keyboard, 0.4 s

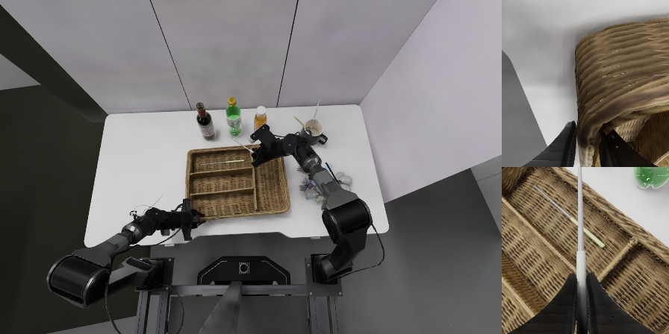R 22 846 361, -54 82 19, 63 24 74, 6. L -182 944 142, 52 84 16, -9 -13 99, 17. Camera 1012, 1 94 35, 100 -1 0

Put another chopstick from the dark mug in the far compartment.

R> a33 f12 w6 i4 q15 l3 x6 L> x9
